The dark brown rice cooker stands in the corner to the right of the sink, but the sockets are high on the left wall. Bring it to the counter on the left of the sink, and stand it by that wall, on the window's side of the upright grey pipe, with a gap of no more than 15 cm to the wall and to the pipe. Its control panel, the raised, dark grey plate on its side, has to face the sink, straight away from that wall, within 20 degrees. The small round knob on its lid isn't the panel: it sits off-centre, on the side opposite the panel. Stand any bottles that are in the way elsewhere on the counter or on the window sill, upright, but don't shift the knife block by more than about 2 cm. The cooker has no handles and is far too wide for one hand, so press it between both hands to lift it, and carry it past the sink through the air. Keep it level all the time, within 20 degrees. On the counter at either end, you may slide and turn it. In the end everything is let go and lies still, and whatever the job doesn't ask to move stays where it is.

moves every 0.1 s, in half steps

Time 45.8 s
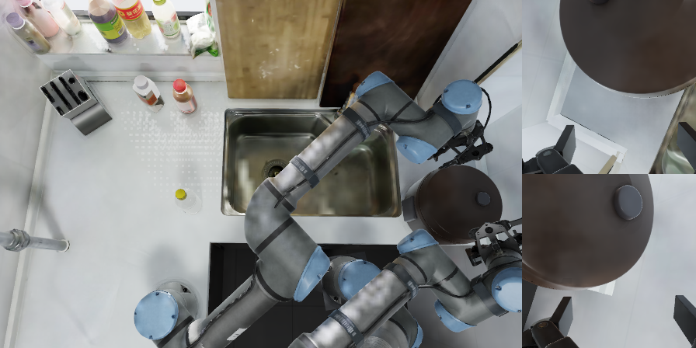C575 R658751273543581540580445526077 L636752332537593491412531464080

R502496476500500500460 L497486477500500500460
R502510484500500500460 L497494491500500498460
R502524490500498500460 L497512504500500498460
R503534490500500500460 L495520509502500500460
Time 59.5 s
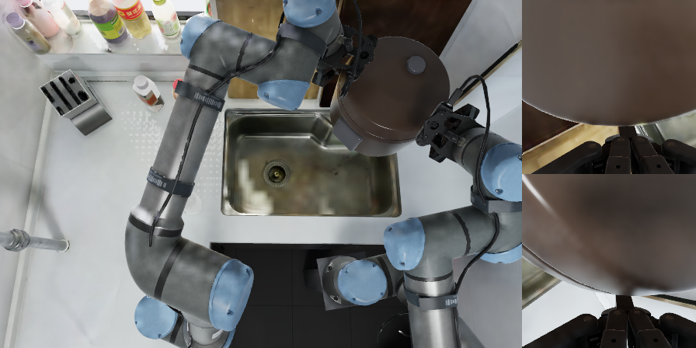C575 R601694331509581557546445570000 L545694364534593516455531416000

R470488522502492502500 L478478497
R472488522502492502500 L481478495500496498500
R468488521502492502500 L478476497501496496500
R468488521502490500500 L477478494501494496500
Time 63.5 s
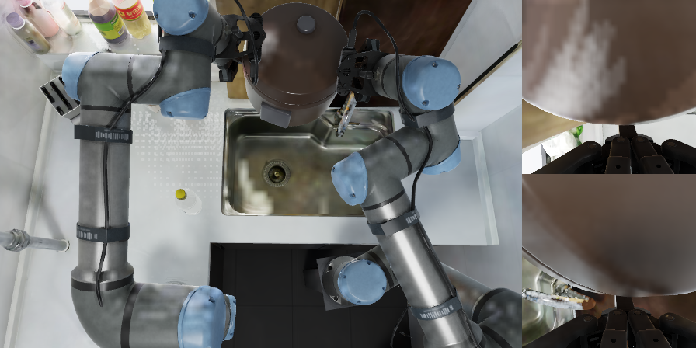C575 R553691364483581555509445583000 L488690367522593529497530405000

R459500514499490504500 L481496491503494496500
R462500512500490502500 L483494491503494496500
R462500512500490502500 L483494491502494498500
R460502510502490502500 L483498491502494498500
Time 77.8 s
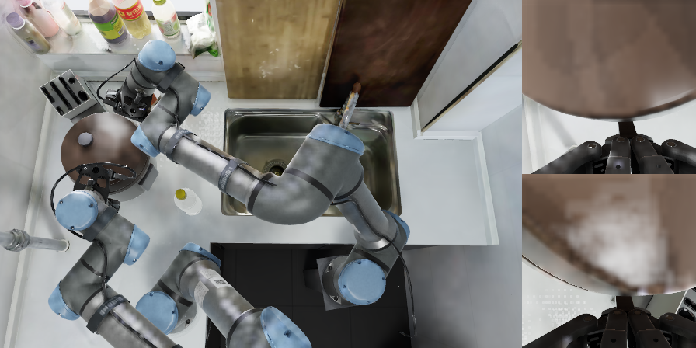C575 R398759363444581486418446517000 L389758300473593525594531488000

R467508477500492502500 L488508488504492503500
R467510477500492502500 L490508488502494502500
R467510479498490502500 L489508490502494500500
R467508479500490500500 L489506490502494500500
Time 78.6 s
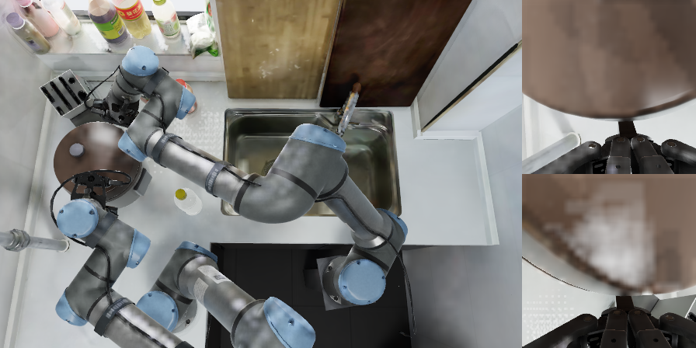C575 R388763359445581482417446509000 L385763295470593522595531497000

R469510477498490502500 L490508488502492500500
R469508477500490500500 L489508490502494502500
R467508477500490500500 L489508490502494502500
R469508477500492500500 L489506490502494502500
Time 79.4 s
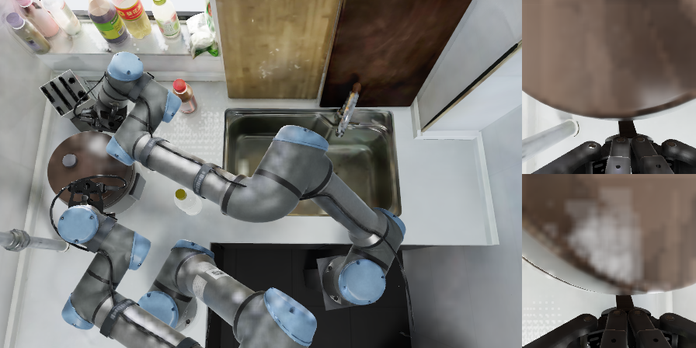C575 R379768354447581476416445501000 L382767290468593519595531506000

R467508475500490500500 L489508490502494500500
R469510477500492500500 L489508490502494500500
R471510475498492502500 L489508490502492502500
R471510475498492502500 L489508490502492502500
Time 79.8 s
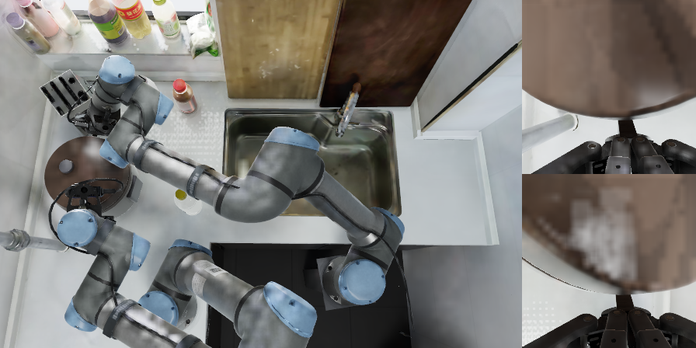C575 R374771351448581474416445497000 L380770287467593518594531511000

R471508475498490500500 L489506490502494502500
R469510475500490500500 L489506490502494500500
R469510475500490500500 L489508490502494500500
R471510475500492502500 L489506492502492502500
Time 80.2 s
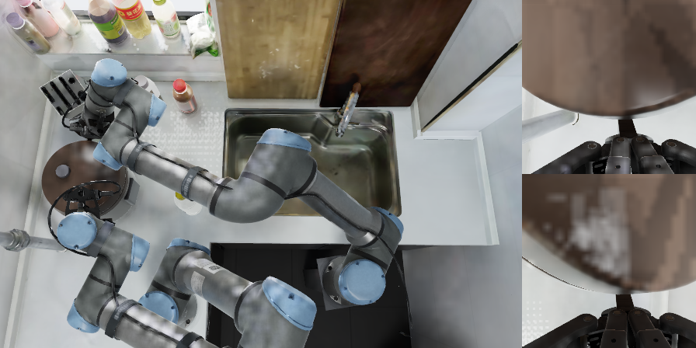C575 R369773348450581471416446493000 L379772285467593517594531515000

R473506476498492502500 L489508492502494502500
R477506478498494500500 L491506493502494502500
R479504481498494500500 L493508493
R482512483 L497510493500496500500
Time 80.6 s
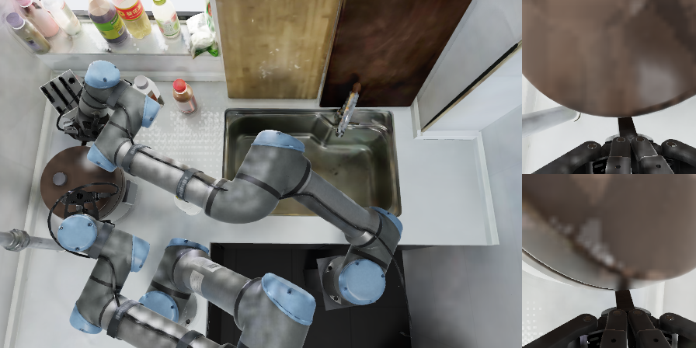C575 R366773347450581470417445490000 L377773283465592516593532518000

R487516482500494500500 L497510493
R487520480 L497510495500496500500
R500500500500500500500 L500500500500500500500
R500500500 L500500500
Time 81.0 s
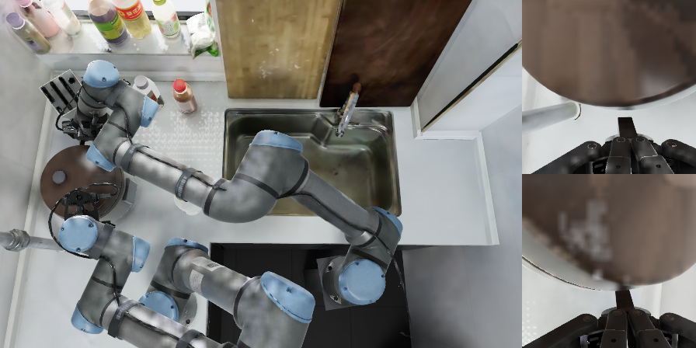C575 R364774347449581470418444489000 L377774283465592516593532519000

R508494499
R509492497
R504494501
hold
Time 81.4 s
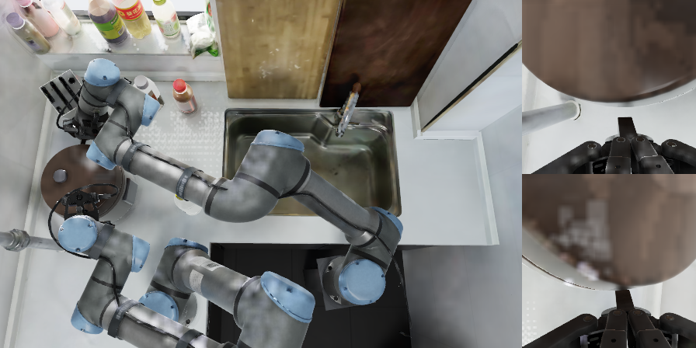C575 R365773348449581470418444490000 L377774283465592516593532519000

hold
hold
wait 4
R499494504500496498500 L500494498500498500500
R498488512498492498500 L501488494500494500500
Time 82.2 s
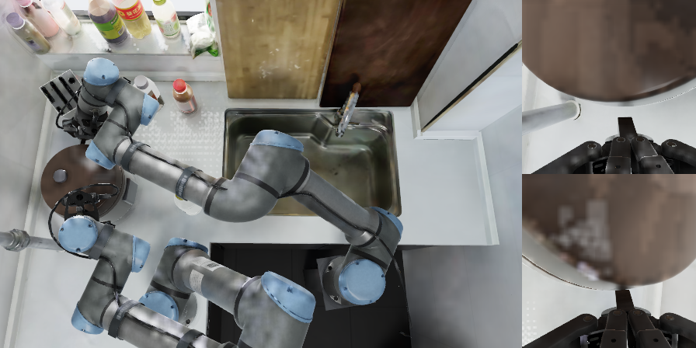C575 R365772348451581469417445489000 L377774283465592516593532520000

R496464516498494498500 L501462494
R497444518 L501442494
R498424510 L501416496
R501420508 L500408498
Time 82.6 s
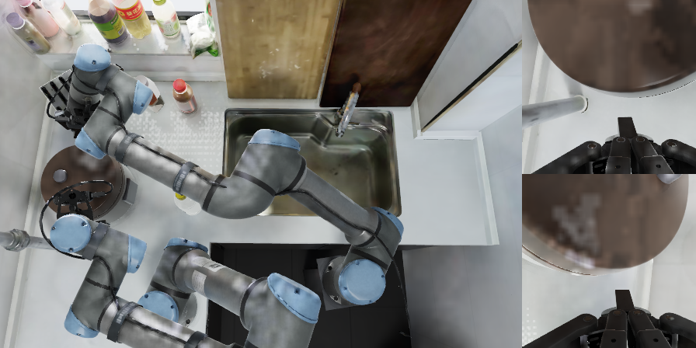C575 R365762350452581467417446488000 L377763282465592515592532521000

R499416504502500502540 L498398500500500500540
R499418504502500502540 L498400500500500500540
R500448502500500500540 L500436500500500500540
R500478502500500500540 L500474500500500500540
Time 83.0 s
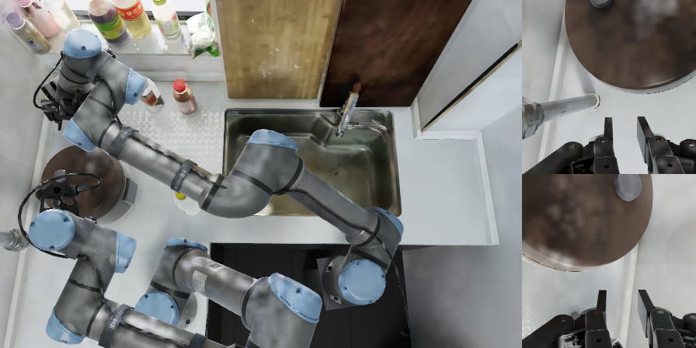C575 R364749351451581467417445487035 L377748282465592515592532521029

R500502500500500500540 L500500500500500500540
R502500500500500500540 L500500500500500500540
R502492500500500500534 L500500500500500500540
R502492500500500500520 L500500500500500500529
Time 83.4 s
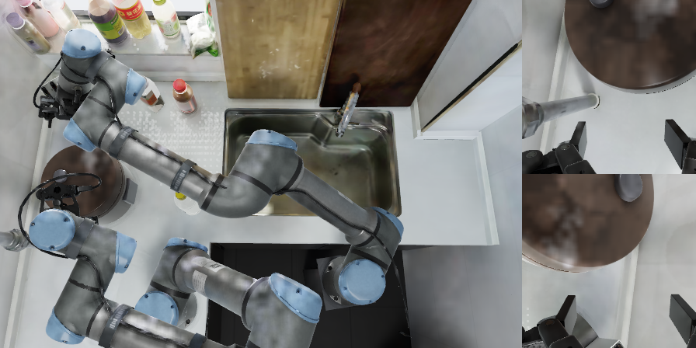C575 R365750350452581467417445487084 L377748282465592515592532521076

R500498502500500500508 L500500500500500500518
L500500500500500500506
hold
hold
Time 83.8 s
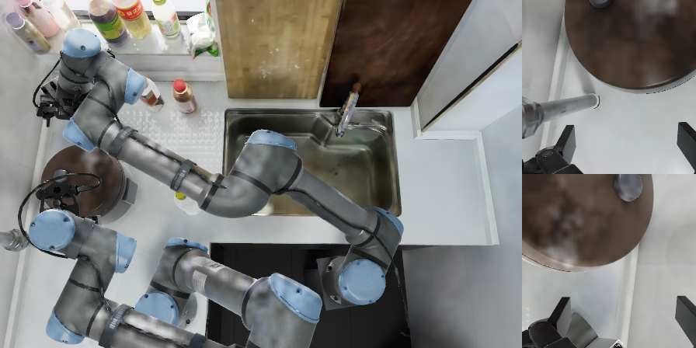C575 R364750351452581467417445487088 L377748282465592515592532521087

hold
hold
hold
hold
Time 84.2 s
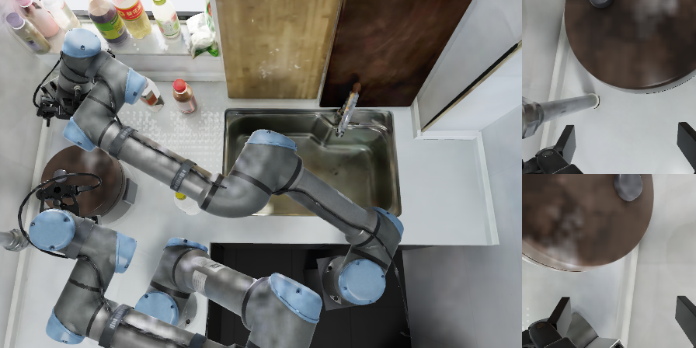C575 R365750351452581467417445487088 L377748282465592515592532521087

hold
hold
hold
hold
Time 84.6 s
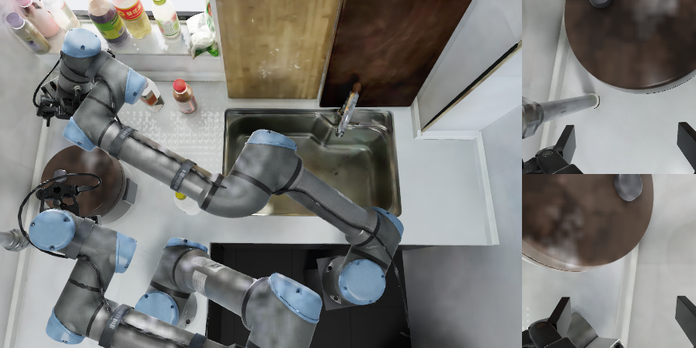C575 R365749351452581467417445487088 L377748282465592515592532521087

hold
hold
hold
hold
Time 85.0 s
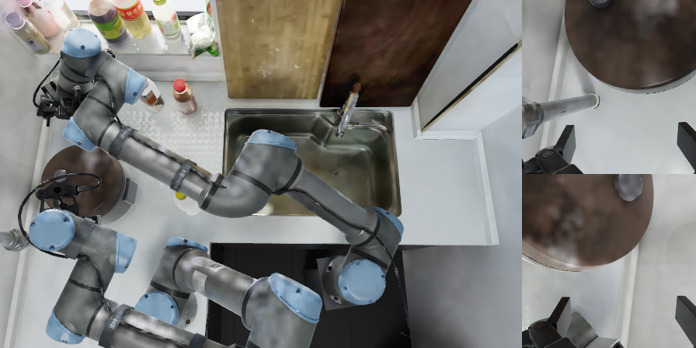C575 R365749351452581467417445487088 L377748282465592515592532521087

done
